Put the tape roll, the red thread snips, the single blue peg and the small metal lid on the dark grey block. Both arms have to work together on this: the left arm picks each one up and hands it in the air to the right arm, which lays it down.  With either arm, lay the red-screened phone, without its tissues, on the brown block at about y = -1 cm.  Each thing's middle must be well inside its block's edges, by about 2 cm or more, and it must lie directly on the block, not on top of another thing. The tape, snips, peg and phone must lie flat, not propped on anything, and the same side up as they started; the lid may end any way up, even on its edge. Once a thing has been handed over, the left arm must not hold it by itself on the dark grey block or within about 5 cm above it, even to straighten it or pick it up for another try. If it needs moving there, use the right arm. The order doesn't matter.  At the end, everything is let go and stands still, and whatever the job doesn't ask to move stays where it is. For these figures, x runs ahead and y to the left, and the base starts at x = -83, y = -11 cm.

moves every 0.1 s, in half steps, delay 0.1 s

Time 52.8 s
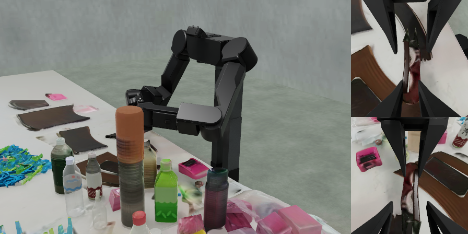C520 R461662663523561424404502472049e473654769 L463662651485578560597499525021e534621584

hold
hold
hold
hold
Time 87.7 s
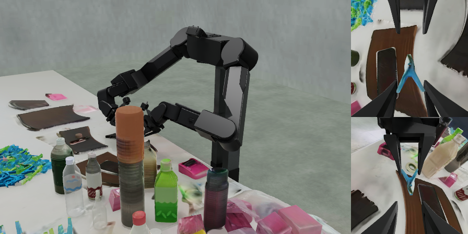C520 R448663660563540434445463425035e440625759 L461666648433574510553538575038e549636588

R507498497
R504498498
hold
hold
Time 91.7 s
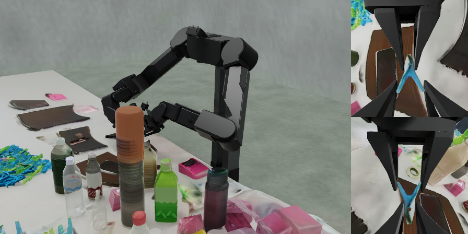C520 R456667651565541437449462423016e442630750 L461666648434574510554538575038e549636588

R500498500500500500494
hold
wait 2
L500500500500500500520
L500502500500500500520
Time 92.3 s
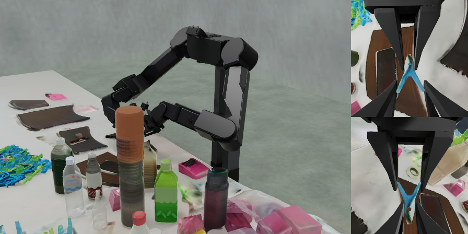C520 R456667651565541437449462423016e442630750 L461666648434574510554538575040e549636588

L500502500500500500515
hold
hold
hold
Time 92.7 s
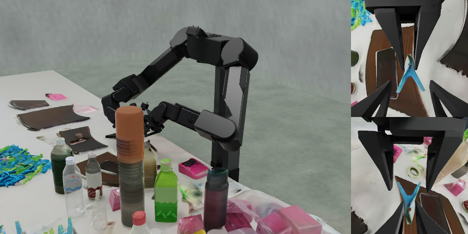C520 R456667651565542437449462423016e442630751 L461666648434574510554538575056e549635588

hold
R487490513 L512488496
R472482527501504498490 L525476494
R461486532504518498490 L529470494498504496500
R455488531505532496490 L526472488494506491500
R457494532502536492490 L514478481488510488500
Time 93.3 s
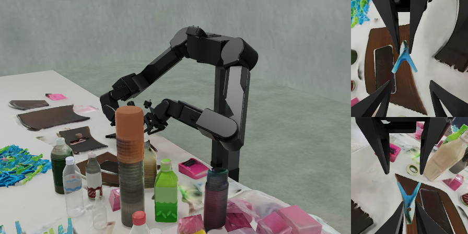C520 R452665654561542433443465426016e443630754 L466663649437577511557536574056e550634586

R456506541504534490490 L511488479488512485500
R438510547505536491490 L509508466485510482500
R426512548506536494490 L509522459485508482500
R446512537505524496490e509494539 L507524466490504487500
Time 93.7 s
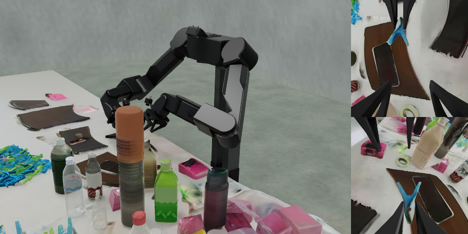C520 R444666660547540421425472441016e449635764 L468661646446583511567535565056e547628583

R446518537508528495490 L512532461489504484509
R440520540510534495490 L518538455488510478509
R437526548510538492490 L522542438484508476513
R435524549508540491490 L521542431481506477509
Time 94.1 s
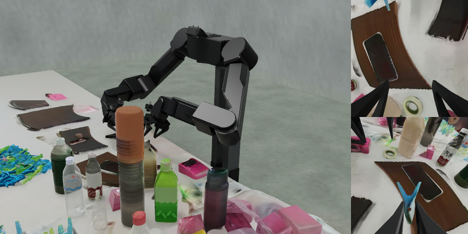C520 R435668665532542415413477456016e452636770 L471666641457590509576531557065e547623580

R434520546508540491490 L526544434484508476513e499456478
R436522547508538491490 L528546432485508474509e496456479
R435522549508538491490 L527540425482508475511
R432524550508540491490 L526536431484506476508
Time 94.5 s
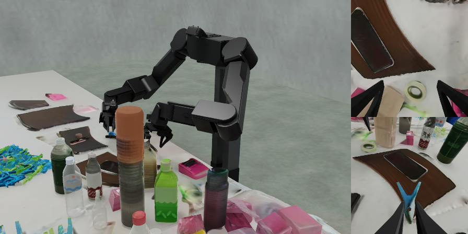C520 R423672671512544411403485480016e457638776 L476673630472596502585524547080e546615576

R431524551508538491490 L526532439484506476505
R431524551508538491490 L524526442483506478500
R426524555510538492490 L521524450484506476500
R429522555510538492490 L521524459484504476500e466464498
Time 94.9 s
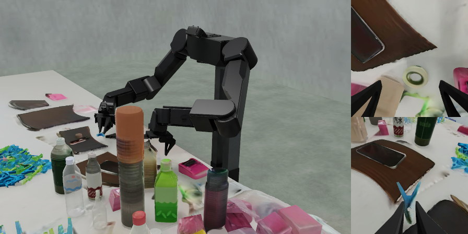C520 R411676678491548413400492506016e460639779 L481678620487599494591514539085e544611575

R452516541508524495490 L510516473488500485500e468466499
R460514534504522493490 L505512480488502485500
R454516533505528491490 L505516491490502482500
R461516530503524495490 L500518496491502485500
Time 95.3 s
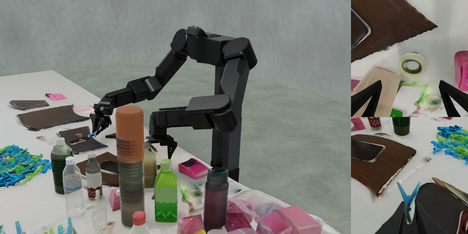C520 R401679685477553418403496524016e462640780 L484681614499599485593506537085e540605574

R478516517503522495490 L498524499495500490500e458480512
R487520510504522493490 L498530499495500492500e459478510
R494512506501518494490 L500528493493502493500
R496500500499510497490 L499518502
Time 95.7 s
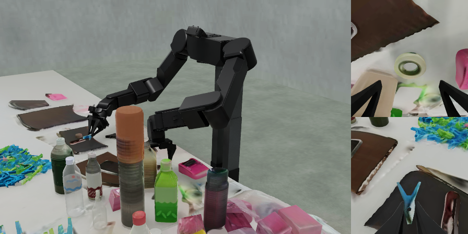C520 R396684689467558426408499540016e464642779 L484685614506598481593501536085e534603576

R498494496497504501490 L502518501
R499498497498504499490 L501520503e477488507
R499504497498506499490 L502524504e473488509
R502506497 L501518498495504497500
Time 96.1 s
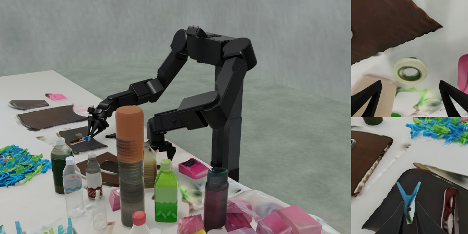C520 R395685689464559428410500544016e465644779 L485688614507598482593500537085e532603577

R501506498500504500490 L496516500
R499506502502506501490 L497516501
L501514503
L502510501e488496504
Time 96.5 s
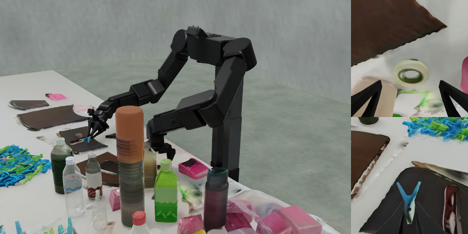C520 R395687689462559429412501547016e466645778 L484689613507598480593501536085e530602578

R498494499 L502510504e490496505
R498494499 L502506501
R498496499 L494500501
R498496499 L494500501
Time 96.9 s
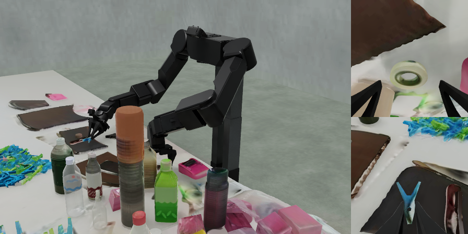C520 R395687689462559429412501547016e466645778 L485691614508598480593500536085e529602578

R498496499 L496502502
R498496499
R498496499
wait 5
R500510500 L499512497
R500520500 L499522497
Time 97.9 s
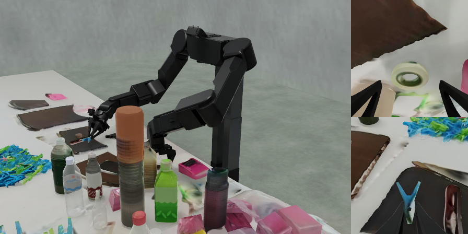C520 R395686689462559429412500547016e467645778 L484691614508598480593500536085e528602579

R501524503 L500524496
R501530506 L506524499
R500528507 L508526502
R501528506 L510524504
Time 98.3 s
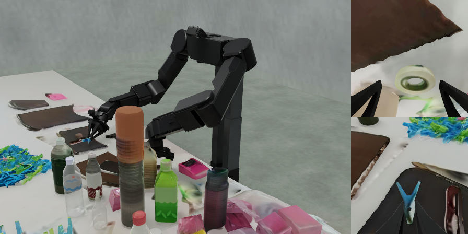C520 R395688689461557428412499548016e467646777 L483694613507598480593501537085e527603579

R501526503 L510522504
R502528504 L508520502
R504528505 L508520502
R505524503 L508516502
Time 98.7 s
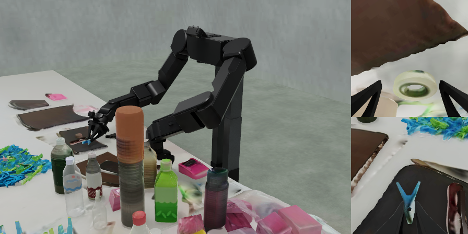C520 R395690689460557428412500548016e467646777 L483697613507598480593501537085e527605580

R503520502 L508512502
R503518502 L507508504
R505518503 L507508504
R503516502 L509508505
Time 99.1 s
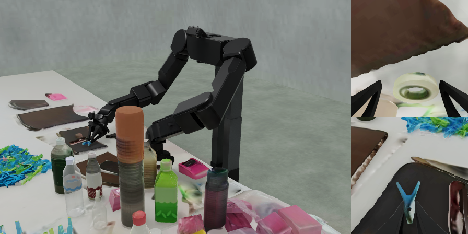C520 R395691689461558428412500548016e467646776 L483698613507598480593501537085e527605580

R503514502 L509508505
R503514502 L509508505
R503514502 L509508505
R503514502 L509508505
R503514502 L507506504
R502510501 L503502502
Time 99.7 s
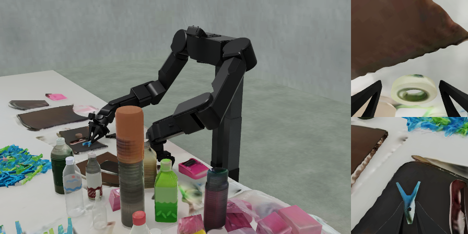C520 R395692689461558429412500548016e467646776 L483698613507598480593501537085e527606580

R500504500 L503502502
L503502502
L503502502
L503502502
L503502502
L503502502
L503502502
L503502502
L503502499
L503502499
R500500500500500500519 L503502499500500500492
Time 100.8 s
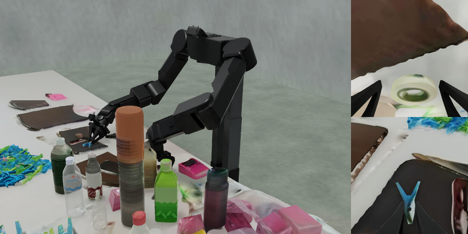C520 R395693689461559429412500548016e467646776 L483698613507598480593501537085e527606581

R500500500498500499519 L503502499500500500492
R500500500498500499515 L503502499500500500485
L501502498500498500485
L501502498500498500485
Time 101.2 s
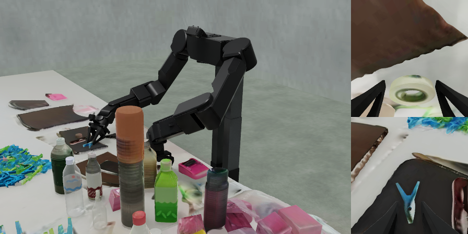C520 R395694689462559429412500548033e467646776 L484698614507598480593500536070e527606581

L500500496500498500485
L500500496500498500485
L500500496500498500492
L500500496500498500492
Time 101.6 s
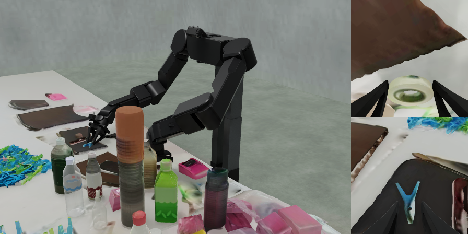C520 R395693689462559429412501548033e467646776 L484698614508598480593500536065e527606580

R501486506 L500474496500498500492
R505474510 L500450496
R510460514504500500500 L491450499507486504490
R512448515503502502500 L481456493512474507490
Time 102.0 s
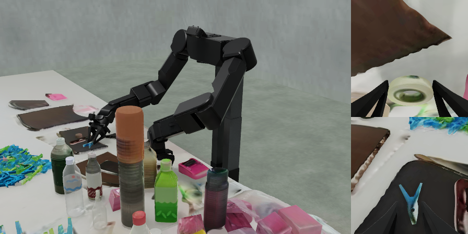C520 R396692688463560429412503548033e467646777 L486696615511598482593497538065e528605580

R525448506506508501500 L478464486510466506490
R537452493509512501500 L479466489510464506490
R554448470505512503500 L476468493510464506490
R561450458505512503500 L479468496511464505490e512484488
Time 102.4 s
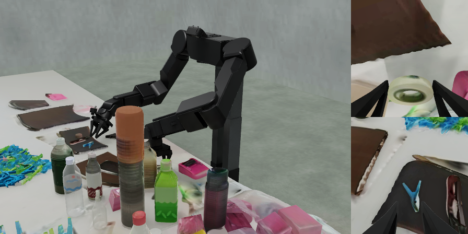C520 R400685690458566437417500556033e471648779 L483691616511599492582495558065e531604578

R567454457505512503507 L479472504511464505490e507484493
R565456463506512506507 L474468500509466505490
R570458463505510508516 L468464502509466505490
R576464460504508509513 L460460504509464505490
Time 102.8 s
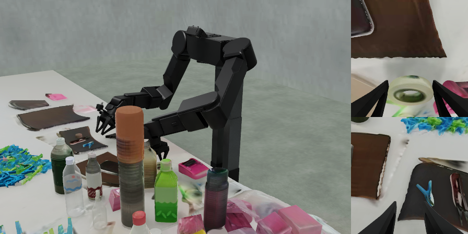C520 R409677684449569448425494566041e478655773 L480688618512599504564490576065e532604577

R577466463504508509518 L460462508510464504490
R576466465504506509513 L456464515510466504490
R571464464500506512519 L453466518510466504490e480488506
R570464466500506512513 L445462525510466504490e470486510
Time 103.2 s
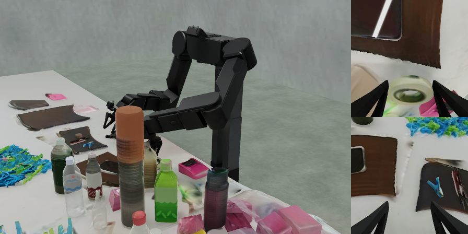C520 R421671678440567457432485572064e485660766 L475684619509599513540484590065e532604577

R574468468501506510518 L436454524508470502490
R572466467498506511513 L428448526510468504490
R567468468496504510507 L419446525507468504490
R563472471498502508500 L421446529507470504490
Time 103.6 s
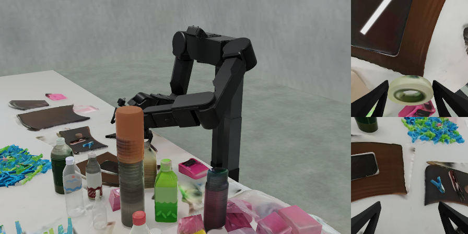C520 R432665673431562463439478576084e492665758 L466679625507597522516477596065e527604580

R545478483499502506500 L436452524506480506490
R547478482499500506500 L441452527507478504490e458472519
R550476484502502508500 L438452532507470500490e452472524
R549482481500498504500 L442456525501484503490
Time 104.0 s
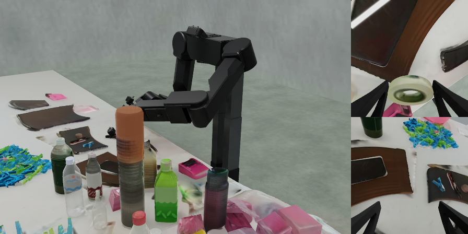C520 R440661668426558465442473577085e498667752 L456673632504596529496471596065e521604584

R553480479501496506500 L451464538504480500490
R554476484505498510500e546510474 L454460537507468497490
R547482482e543508480 L461464530505482503490
R544488485497498501500 L466468533507484504490
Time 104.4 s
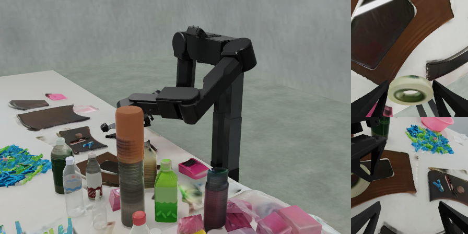C520 R449657664424555466443468576085e503669747 L448668638501595531479470593065e514603589

R536484491503500507500 L471470524506474501490
R542486486502498504500 L471470532506480501490
R532490487498500503500 L476472535507484500490e480496518
R520494494498504503500 L478474529507484500490
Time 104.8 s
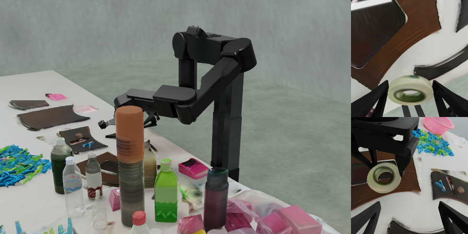C520 R455655661422552466444465575085e508669743 L445665643497594534465467588065e511605592

R520502494499504502500 L477474519503486502490
R519502493501504503500 L478476517503486502490
R514508497 L486482515503492502490
R506512499 L487482513503494502490
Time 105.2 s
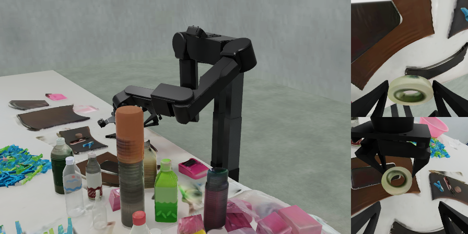C520 R457653659419549468448465577085e511670740 L442664646495593535456466583065e508605594

R497514501 L487480513503492502490
R493514500501502498500 L484478518505490503490
R492514502500504500500 L485478521506492501490
R496510502 L488482516504496500490
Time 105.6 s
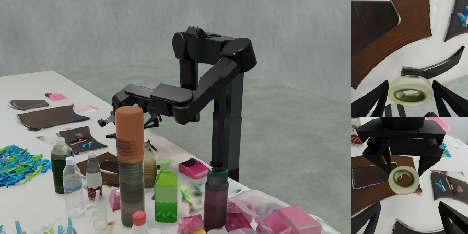C520 R457654658419550468447465577085e511670739 L441663648493593536450465579065e508607595

R498508503 L489484510
R500504504 L491484504
R499504506 L492484502
R499504506e495500504 L490484501
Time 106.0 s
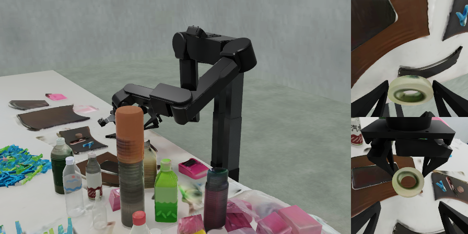C520 R457655658419550468448465577085e511670739 L441662649493593537449465579065e507607596

R499504506 L490484501
R497502505 L492484502
R497502505 L490484501
R497502505 L490484501
R497502505 L490484501
R497502505 L490484501
R497502505 L490484501
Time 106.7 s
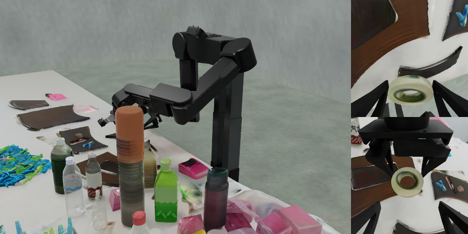C520 R457655658419550468448465578085e511670739 L441662649493593537449465578065e507607596

R497502505 L492488502
R498502503 L494492501
L494492501
L496492500
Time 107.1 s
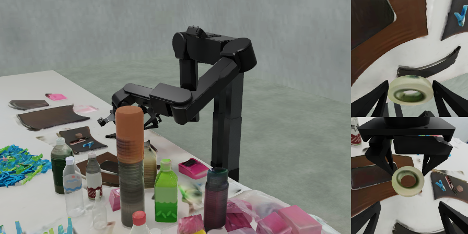C520 R457655658419550469448465578085e511670740 L441662650493592538449464578065e507607596

L496492500
L496492500
L496492500
L496492500
L496494500
L497496501
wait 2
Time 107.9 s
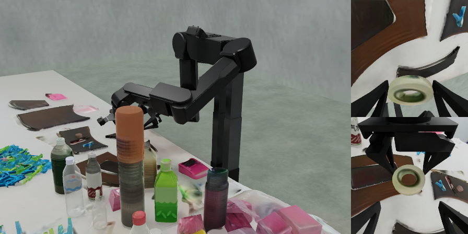C520 R457655658419550469448465578085e511670739 L440661650493592538449464578065e507607596

R485510493
R472518488
R472518488
R473516495
R479514496
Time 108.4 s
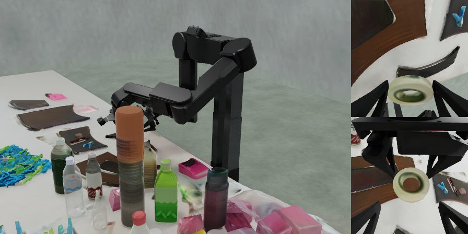C520 R453658656419550468448465578085e508669739 L440661650493592538449464578065e507607596

R480512497e470496503
R482510498e467496503
R484506495
R495510490
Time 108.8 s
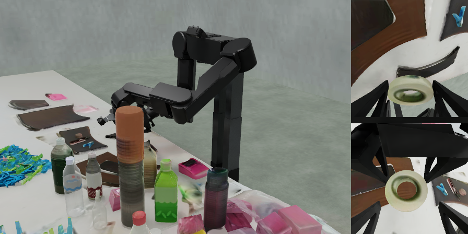C520 R448660656418549470449464579085e504669739 L440661650493592538449464578065e507607596

R495510490
R495506492
R496502495
R498502496e483496501
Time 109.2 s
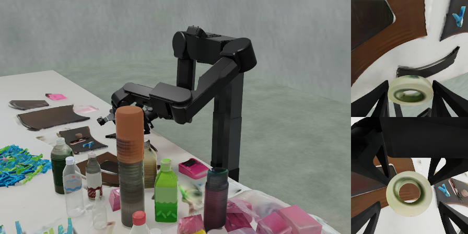C520 R448661655419550470449464578085e502669739 L440661650493592538449464578065e507607596

Re483496501
R500500496
R505502496
R507502497
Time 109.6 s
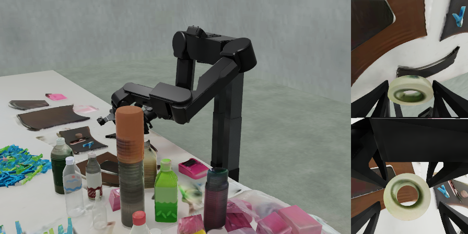C520 R446661655418549470449464578085e500668739 L440661650493592538449464578065e507607596

R507502497
R507502497
R507502497
R507502497
R504502498
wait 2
R503500499499500497492
R503500499499500497492
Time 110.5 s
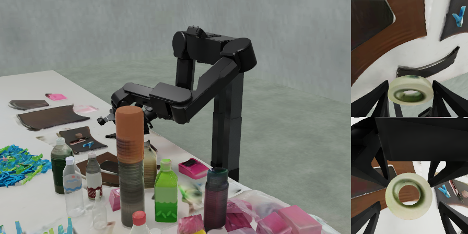C520 R447661654419550469449465578083e500668739 L440661650493592538449464578065e507607596

R501498498500500500485
R501498498499500502485
R500498500499500502485
R503500499500500500485
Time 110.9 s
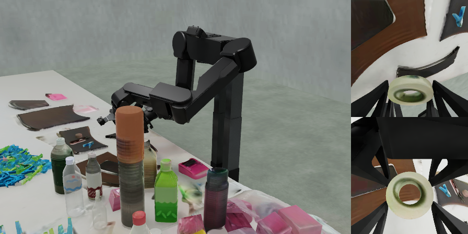C520 R447661654419550469448465578063e500668739 L440661650493592538449464578065e507607596

R500498500500500500485
R501498498498500499492
R500498500500500500492
R500498500500500500492
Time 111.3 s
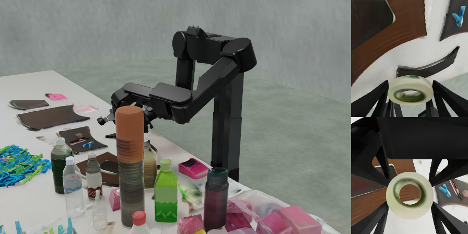C520 R447661654419550469448465578062e500668739 L440661650493592538449464578065e507607596

hold
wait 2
L500500500499500502523
L500500500499500502523
L503500499500500500516
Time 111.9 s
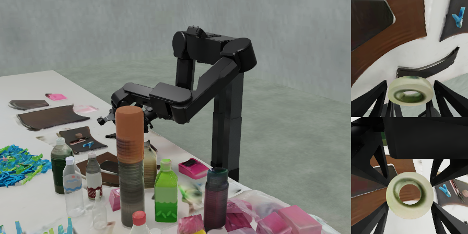C520 R447661654419550469448465578062e500668739 L440661650492592537449464578076e507607596

hold
hold
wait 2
R517488510 L503478488
R536476522498500499490 L505454477
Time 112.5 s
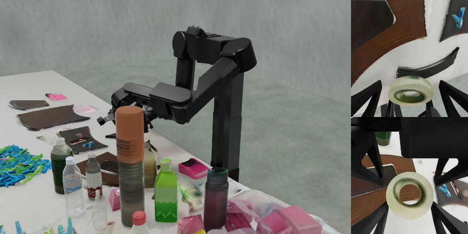C520 R447661655419550470449464578062e500668739 L440661649492592537449464578085e507606596

R511484535492498498490 L501432475
R478504547490498494490 L503430462
R452512555495502497490 L508444465
R444510560495506497490 L508456472
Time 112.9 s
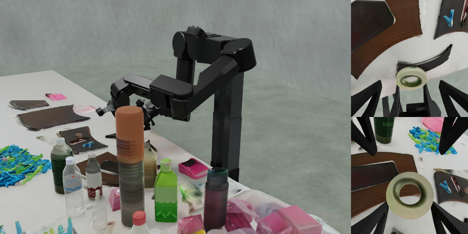C520 R447661660422552466446469578062e500668745 L440649646492592537449464578085e507599593

R449512553493504496490 L507462476
R442514560494504499490 L506462475
R463508545 L503474480
R464508546500504500490e499494537 L503490488
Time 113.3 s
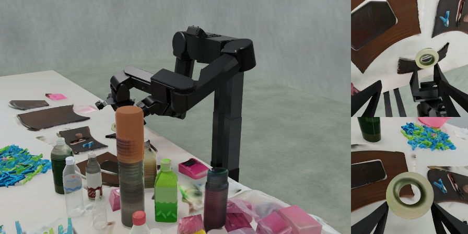C520 R437664669423553465446474580062e495666755 L441641643492592537450464578085e508593590

R461510544495502497490e496490540 L506502494
R445514562498504496490 L506504494
R461508549 L506504494
R463510545500504500490 L506504494e504488493
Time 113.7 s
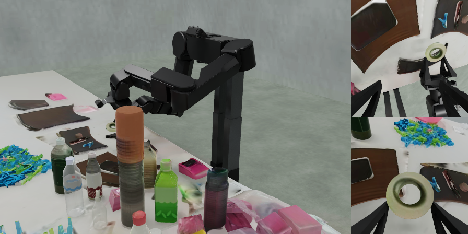C520 R430667677424554464446478581062e493664763 L441640642491593537450464578085e508592590

R460518546 L506504494e504486493
R444520569501504498490 L503504483
R459518552 L505508484
R463518548501504498490 L506512487
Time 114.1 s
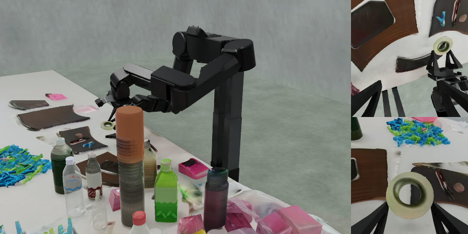C520 R422668685424554463446481582062e490661771 L441638643491592539449462577085e508590590

R460522546498502496490 L507512488
R444526571502504497490 L507512488
R458520554504504498490 L507512488
R461520551504506498490 L506510490
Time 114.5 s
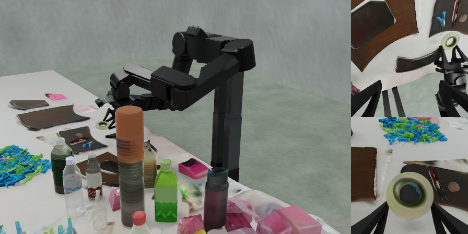C520 R414671693426554461445484582062e488657777 L441638643491592539449462577085e509590589

R458522549498502496490e499488525 L506512490
R442526568 L505508491
R458520556504508498490 L504508493
R462522550503506495490 L504508493
